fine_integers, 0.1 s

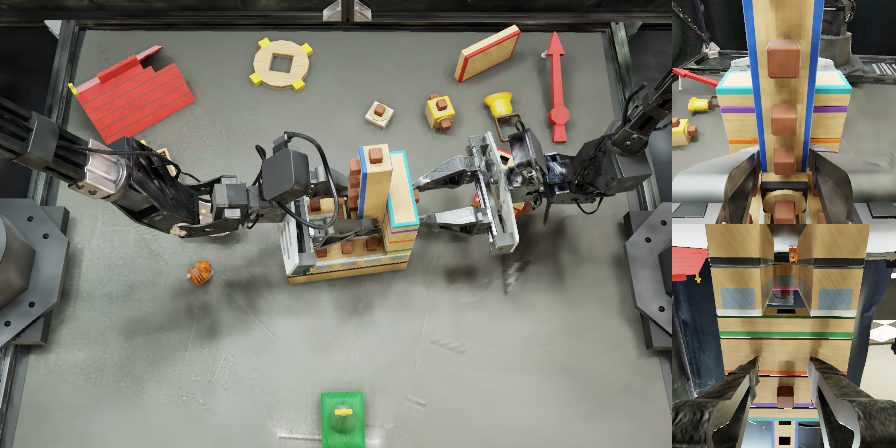R 67 -86 101, -14 99 0, -99 -14 -1, 35. L 56 -24 112, 14 -96 -25, -99 -14 -1, 31. Camera -267 12 839, 38 0 -92, 1 -100 0
6652,-8574,10102,-13151,11331,13071,3452,5633,-2363,11239,15082,-13148,11754,3113

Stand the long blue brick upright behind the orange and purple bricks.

6066,-8362,10392,-13265,11142,13220,3380,5772,-2704,11887,14936,-13023,11837,0
